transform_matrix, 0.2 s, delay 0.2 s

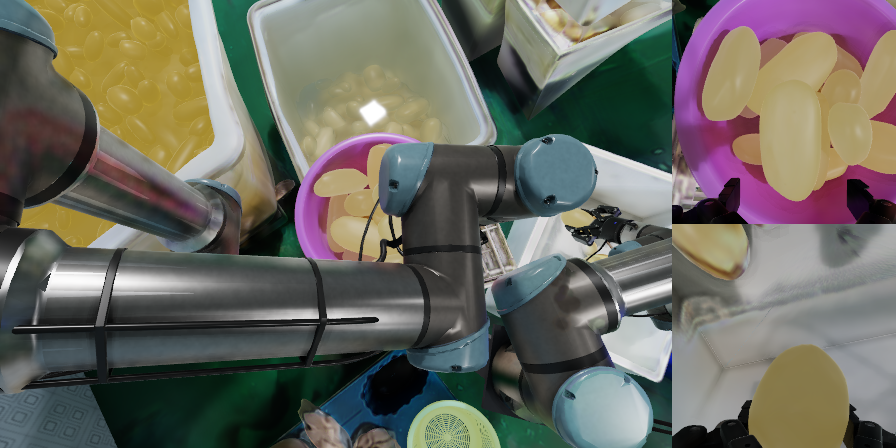R 466 -566 226, 34 43 -84, -85 52 -8, 68. L 253 -63 783, 8 21 -97, 78 60 20, 87. Camera 81 12 1414, 17 16 -97, 22 -97 -12
right matrix: -0.403 -0.850 0.339 0.466 -0.739 0.520 0.427 -0.566 -0.540 -0.078 -0.838 0.226; gripper: 0.068
left matrix: -0.625 0.776 0.083 0.253 0.772 0.599 0.212 -0.063 0.116 0.196 -0.974 0.783; gripper: 0.087

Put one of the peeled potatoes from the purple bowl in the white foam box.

right matrix: -0.404 -0.849 0.340 0.465 -0.739 0.522 0.427 -0.567 -0.540 -0.079 -0.838 0.140; gripper: 0.027
left matrix: -0.609 0.788 0.093 0.255 0.793 0.604 0.078 -0.044 0.005 0.121 -0.993 0.730
